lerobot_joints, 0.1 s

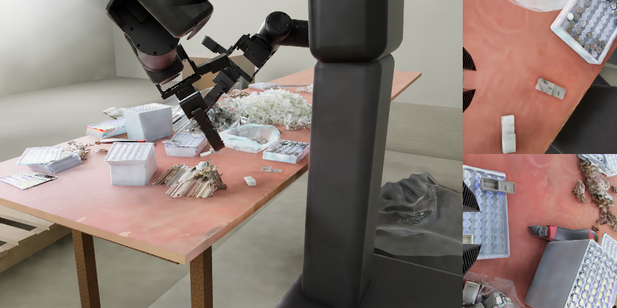R joints -8 -30 33 -111 -56 51 -27, 425 -72 102, 56 34 -75, 37 -92 -14, 31. L joints -39 42 -72 -93 -15 -9 -74, 267 86 73, -39 -30 -87, -62 79 0, 17. Camera -284 979 391, 47 -82 -31, -87 -50 0
{"right_j1.pos": -8.4, "right_j2.pos": -29.9, "right_j3.pos": 33.3, "right_j4.pos": -111.4, "right_j5.pos": -55.7, "right_j6.pos": 50.7, "right_j7.pos": -26.8, "right_grip.pos": 33, "left_j1.pos": -39.1, "left_j2.pos": 41.8, "left_j3.pos": -72.3, "left_j4.pos": -92.9, "left_j5.pos": -14.7, "left_j6.pos": -9.1, "left_j7.pos": -74.0, "left_grip.pos": 18}

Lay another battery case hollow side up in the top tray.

{"right_j1.pos": 1.4, "right_j2.pos": -37.2, "right_j3.pos": 31.9, "right_j4.pos": -118.7, "right_j5.pos": -51.8, "right_j6.pos": 35.0, "right_j7.pos": -16.1, "right_grip.pos": 36, "left_j1.pos": -39.9, "left_j2.pos": 41.4, "left_j3.pos": -67.5, "left_j4.pos": -87.7, "left_j5.pos": 0.5, "left_j6.pos": -10.9, "left_j7.pos": -78.6, "left_grip.pos": 13}
